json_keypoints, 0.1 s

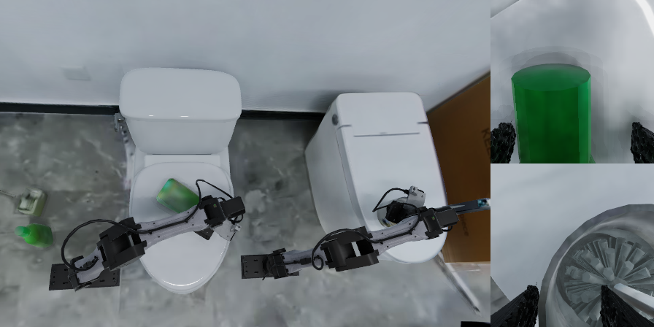R 162 -724 580, 41 -25 -88, -40 -91 7, 43. L 162 -88 455, 9 -2 -100, -84 53 -9, 78. Camera -2 -6 1591, 30 -18 -93, -5 -98 18
{"right": {"points": [113.1, -694.8, 685.5, 175.0, -695.2, 578.0, 149.8, -753.2, 582.4]}, "left": {"points": [152.1, -85.1, 574.7, 120.9, -61.9, 450.9, 203.7, -114.3, 459.3]}}

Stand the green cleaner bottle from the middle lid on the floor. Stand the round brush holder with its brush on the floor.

{"right": {"points": [118.5, -689.0, 674.1, 170.8, -706.2, 567.0, 162.7, -724.4, 567.8]}, "left": {"points": [155.6, -86.9, 560.6, 127.6, -67.4, 436.2, 207.7, -117.0, 446.5]}}
